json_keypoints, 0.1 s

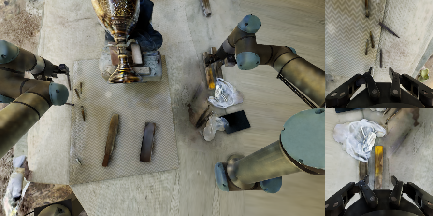R 596 -473 74, -2 3 -100, 14 99 3, 76. L 687 346 71, 20 -7 -98, -4 100 -8, 56. Camera 267 -7 820, 18 -15 -97, -22 -97 11
{"right": {"points": [598.0, -477.2, 193.5, 589.5, -520.5, 72.1, 602.5, -425.7, 75.1]}, "left": {"points": [662.6, 354.2, 188.3, 685.6, 383.5, 68.0, 688.6, 307.7, 74.2]}}

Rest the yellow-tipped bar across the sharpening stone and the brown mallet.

{"right": {"points": [597.0, -477.7, 180.7, 590.4, -512.9, 59.6, 601.2, -435.0, 61.9]}, "left": {"points": [662.7, 354.3, 188.4, 685.6, 383.4, 68.0, 688.7, 307.7, 74.4]}}
